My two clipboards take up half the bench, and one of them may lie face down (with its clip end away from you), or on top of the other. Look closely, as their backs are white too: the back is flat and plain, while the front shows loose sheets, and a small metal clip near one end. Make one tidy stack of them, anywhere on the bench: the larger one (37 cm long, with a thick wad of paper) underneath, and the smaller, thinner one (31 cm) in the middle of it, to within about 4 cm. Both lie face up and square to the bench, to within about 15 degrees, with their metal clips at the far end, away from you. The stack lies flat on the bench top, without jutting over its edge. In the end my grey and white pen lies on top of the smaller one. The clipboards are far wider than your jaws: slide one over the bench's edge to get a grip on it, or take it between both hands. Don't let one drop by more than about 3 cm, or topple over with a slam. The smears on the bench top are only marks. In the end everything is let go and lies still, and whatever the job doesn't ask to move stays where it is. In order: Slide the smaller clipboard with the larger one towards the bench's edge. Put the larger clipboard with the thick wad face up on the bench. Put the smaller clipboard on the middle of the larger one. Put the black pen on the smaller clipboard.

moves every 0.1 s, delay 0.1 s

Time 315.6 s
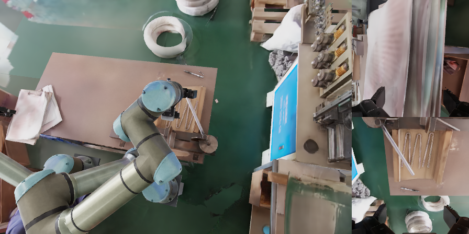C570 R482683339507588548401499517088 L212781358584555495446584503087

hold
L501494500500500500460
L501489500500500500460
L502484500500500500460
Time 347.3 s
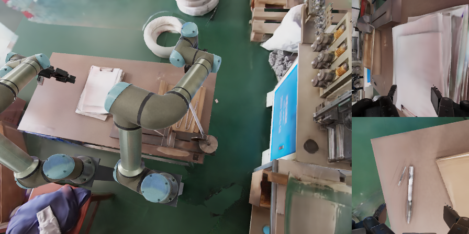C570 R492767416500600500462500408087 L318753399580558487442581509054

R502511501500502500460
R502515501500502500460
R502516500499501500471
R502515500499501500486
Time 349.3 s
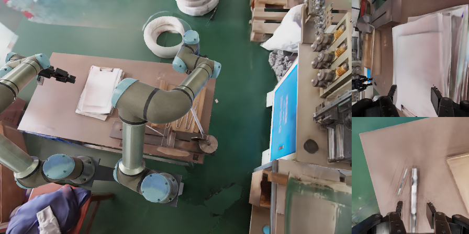C570 R494781417500600500459500409040 L318753399580558487442581509054

R500504499
R500504499
R500505499
R500504499
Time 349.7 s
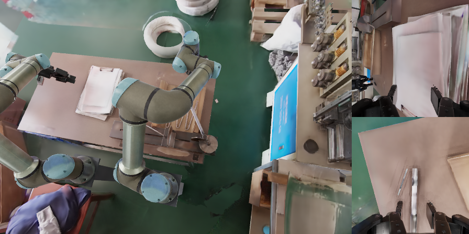C570 R494782418500600500459500409040 L318753399580558487442581509054

R500504498
R500503499
R500504499
R500504499
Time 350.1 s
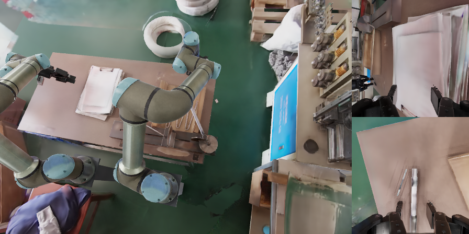C570 R494783417500600500459500409040 L318753399580558487442581509054

R500503500
R500504499
R500504499
R500503499
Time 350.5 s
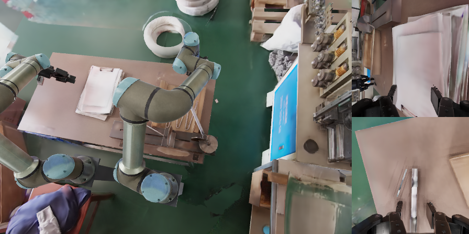C570 R494784417500600500459500409040 L318753399580558487442581509054

R500502499
hold
hold
hold
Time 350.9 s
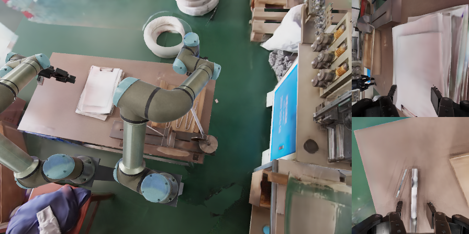C570 R494785417500600500459500409040 L318753399580558487442581509054

hold
R500500500500501500460 L500500500500500500533
R500500500500501500460 L500500500500500500533
R500500500500500500463 L500500500500500500531
R500500500500500500478 L500500500500500500519
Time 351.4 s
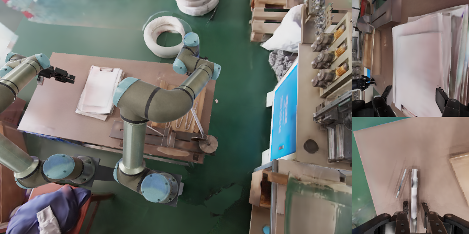C570 R494785417500600500458500409009 L318753399580558487442581509080

R500500500500500500492 L500500500500500500507
R500500500500500500492
R500500500500500500492
hold
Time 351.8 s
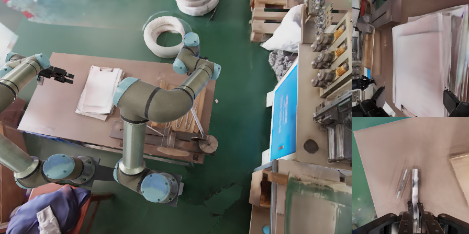C570 R494785417500600500459500409009 L318753399580558487442581509087

hold
hold
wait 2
R499495499 L496497500
R499489498 L492494501
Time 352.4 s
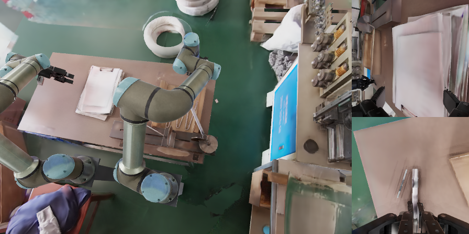C570 R494784417500600499458499409009 L318753398580558487442581509087

R499484498 L488491502
R499483499 L488491503
R499483499 L488492502
R500482500 L488493502
